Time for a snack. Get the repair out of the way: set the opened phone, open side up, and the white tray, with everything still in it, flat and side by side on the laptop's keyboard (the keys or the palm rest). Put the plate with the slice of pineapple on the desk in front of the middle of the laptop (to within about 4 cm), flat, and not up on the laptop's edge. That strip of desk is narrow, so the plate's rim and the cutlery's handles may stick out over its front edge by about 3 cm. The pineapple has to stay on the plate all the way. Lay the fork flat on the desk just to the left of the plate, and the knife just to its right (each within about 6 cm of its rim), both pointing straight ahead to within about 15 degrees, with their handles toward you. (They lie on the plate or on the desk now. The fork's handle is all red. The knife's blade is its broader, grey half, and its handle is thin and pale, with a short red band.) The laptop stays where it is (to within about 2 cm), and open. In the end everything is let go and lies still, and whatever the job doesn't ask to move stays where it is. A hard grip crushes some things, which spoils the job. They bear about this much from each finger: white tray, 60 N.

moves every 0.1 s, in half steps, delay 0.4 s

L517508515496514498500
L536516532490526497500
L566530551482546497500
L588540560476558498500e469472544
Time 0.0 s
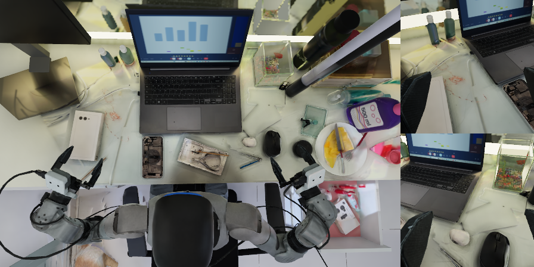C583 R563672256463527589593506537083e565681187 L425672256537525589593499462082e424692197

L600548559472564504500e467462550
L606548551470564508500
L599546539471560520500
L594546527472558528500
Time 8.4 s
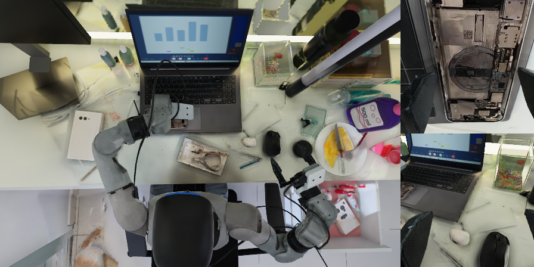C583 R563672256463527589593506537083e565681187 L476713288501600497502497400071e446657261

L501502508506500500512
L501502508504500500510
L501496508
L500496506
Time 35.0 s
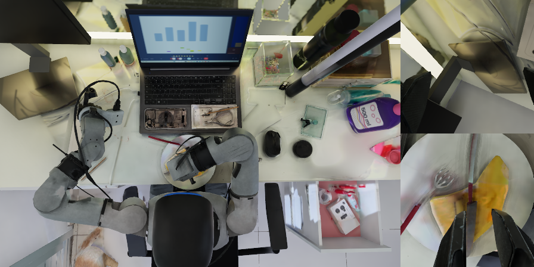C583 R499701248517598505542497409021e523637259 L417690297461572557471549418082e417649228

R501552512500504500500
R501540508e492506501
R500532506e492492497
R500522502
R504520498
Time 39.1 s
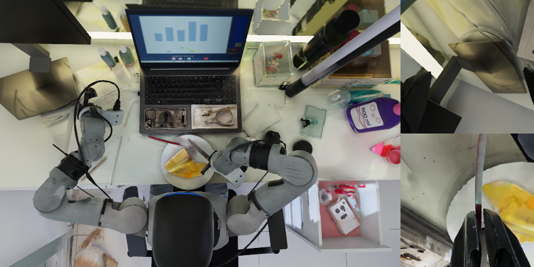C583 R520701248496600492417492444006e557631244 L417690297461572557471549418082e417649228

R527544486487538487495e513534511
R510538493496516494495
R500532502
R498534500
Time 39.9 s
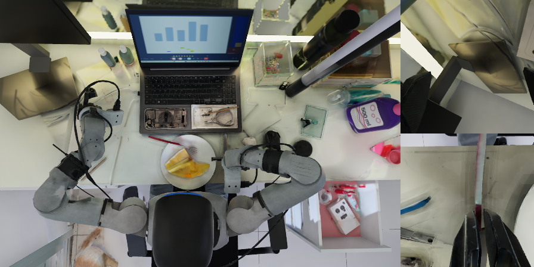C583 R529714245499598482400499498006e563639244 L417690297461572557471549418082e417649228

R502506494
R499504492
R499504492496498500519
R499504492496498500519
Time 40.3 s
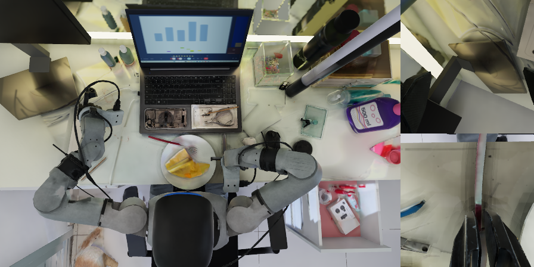C583 R529717245499598483400499498006e562640245 L417690297461572557471549418082e417649228

R501502492498498500514
R502502494
R500500494
hold
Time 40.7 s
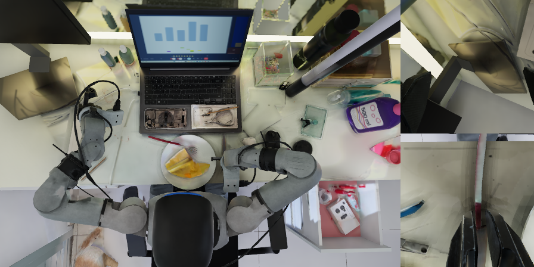C583 R529717245499598482400499498022e562640246 L417690297461572557471549418082e417649228

hold
hold
hold
hold
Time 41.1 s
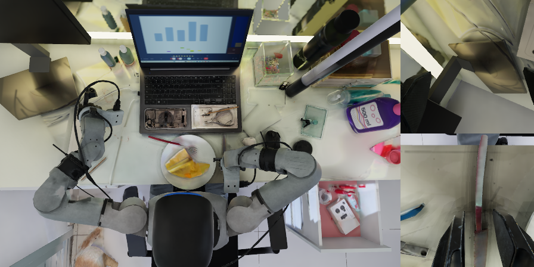C583 R529717244499598482400499498023e562640246 L417690297461572557471549418082e417649228

hold
R500490502 L514504501498516504494
R500480504 L526508500495534508494
R503444514 L550512498489562517488
R503416520502502500500 L566520493486578523491
R529406536502514500500 L579520488484592527488
R553414546500526502500 L583520484486594529492
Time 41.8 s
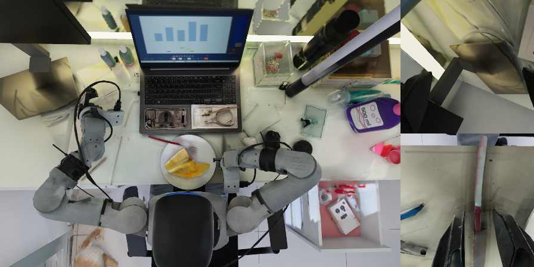C583 R529716245500598483400499497023e563639244 L419690298465572559464548420077e416649227

R582442550492544505500 L585518478484598531489
R597466545486552507500 L580516474486596533492
R607478541486556507500e520528475 L578516468484598535488
R609478538492556505500 L578516464482600535491
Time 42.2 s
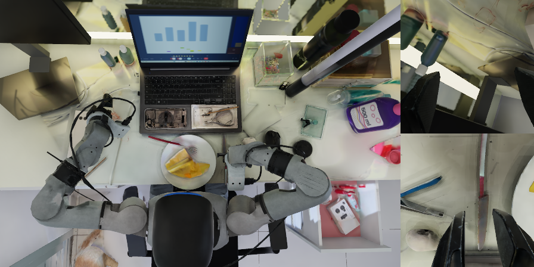C583 R534701251499599486400500504023e566636236 L432693295486574566424534445062e415649224

R589474534500544502500 L575516461481602537488
R571470533506532500500 L571516457477600540492
R539482517502518502500 L567514453475600542489e525494566
R519492509502510502500 L563510451471598546492e538494580
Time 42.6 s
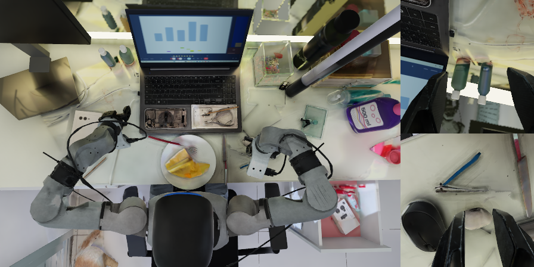C583 R555697257491597478408500540023e571639229 L449696289513580559401511506046e417648227

R502496506 L559504454471596548488
R500496506 L555494456474592552492
R500496506 L547500455472582556493
R500496506 L541500455472576560500
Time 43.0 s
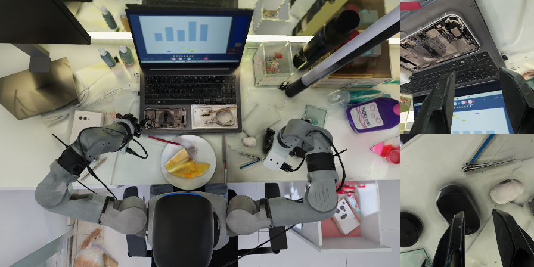C583 R562694259489597480413500549023e571640228 L460700280521591535419497558034e422645237

R498496504 L535498459474568564500
R498496504 L534496464481564568500e644454530
R498498502 L524498470489554571500e653454505
L518506473493548573500
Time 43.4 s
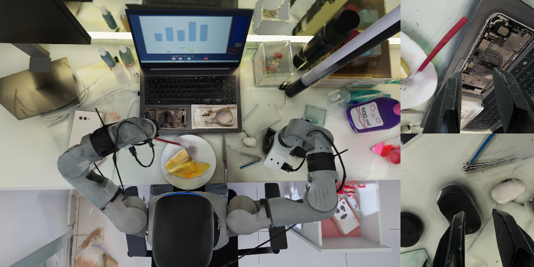C583 R562694259489597480413500550023e571640228 L473700271504599510468492594024e438641251

L510508477496538560500
L501504490501526548500
L494500500504510528500e552490472
L492498507505500512500e525488482
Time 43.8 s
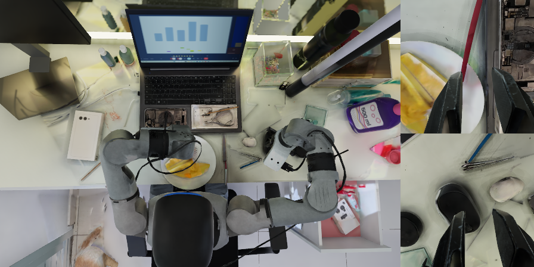C583 R562694260488598481413499550023e571640228 L480700263465594506512498599024e463636256

L488496507502494504500
L488500503500494502500
L490498505502494502500
L490498505502494502500
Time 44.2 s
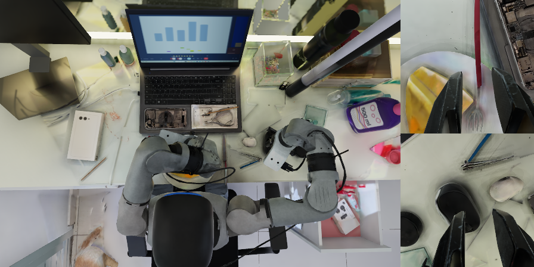C583 R562694260488598481413499550023e571640228 L481700262449585514527501596024e478635252

L492498505
L494498502
L498498502
hold
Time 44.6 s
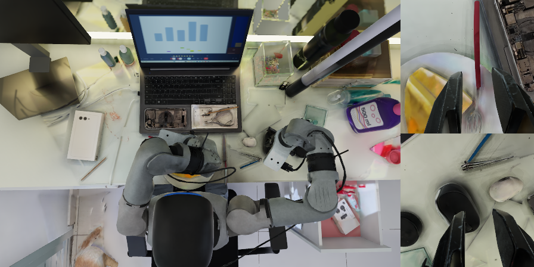C583 R561694260488598481413499550023e571640228 L481701262448585512525501597024e479634252

hold
hold
hold
L486518505
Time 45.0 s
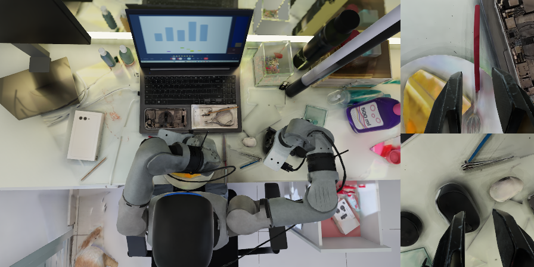C583 R562694260489598481413499550023e571640228 L480701262448584512524501597024e478635253

L474536508
L465546509
L465546509e493518513
L472536506e502504502
L480532499
L486524497
L490518497
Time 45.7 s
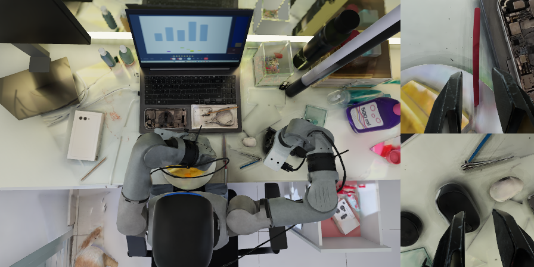C583 R562694260489598481413499550023e571640228 L475707264448585512523500597024e476638255

L494510496e512494493
L496508496e513490489
L496506494498500500477
L496508494496500500477
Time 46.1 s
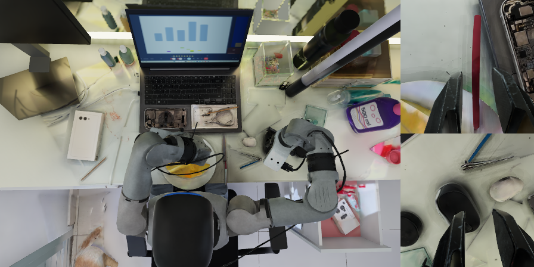C583 R562694260489598481413499550023e571640228 L473711265448585513523500597024e476638256

L498504494498500502490
L500502496498500502494
L500496496498500502494
L498492496498500500494
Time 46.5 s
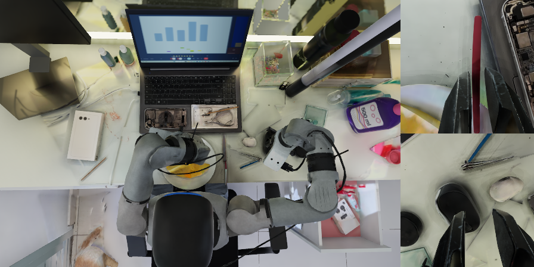C583 R562694260489598481413499550023e571640228 L472712265448585513523500597007e477638255

L500478498
L500468498e500468478
L502460500e500462474
L500460500
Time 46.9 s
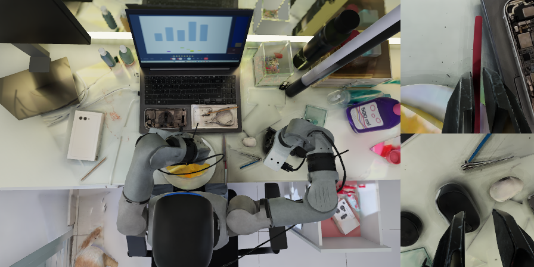C583 R562694260489598481413499550023e571640228 L472711264448584511522501598007e477636254

L498478498
L498490500
hold
hold
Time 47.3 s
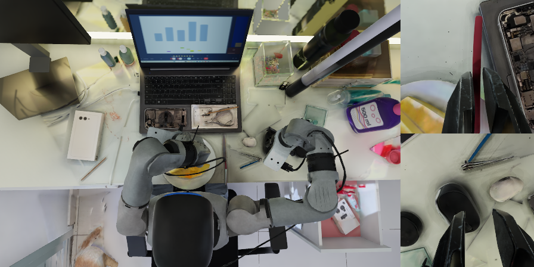C583 R562694260489598481413499550023e571640228 L472704264448585511522500598007e477632251

hold
hold
L500498500503494486494
L500498500506486472494
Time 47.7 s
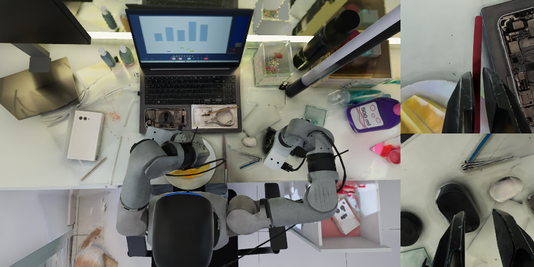C583 R562694260489598481413499550023e571640228 L472703264448585511522501597007e476630250

L500494494510468449494
L503492488514458437494
L505486484519446430494
L507486479519440432494
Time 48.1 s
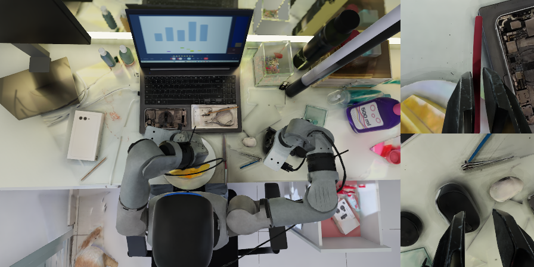C583 R562694260489598481413499550023e571640228 L472703265454588512519497598007e470629250

L504484476518428441494
L502484472512422445494
L499490464503416454494e421518455
L497494462495410458494e427528459
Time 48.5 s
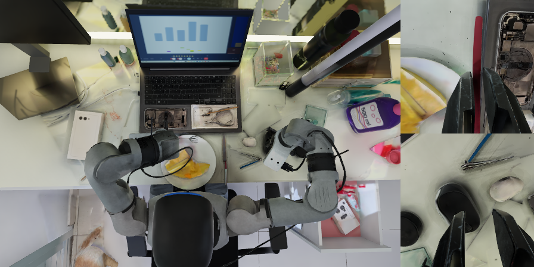C583 R562694260489598481413499550023e571640228 L472700265490598515483483597007e450625246

L497502454480410471494
L494506450471410480494
L490516439455414493494
L487520431444416500494e480528507
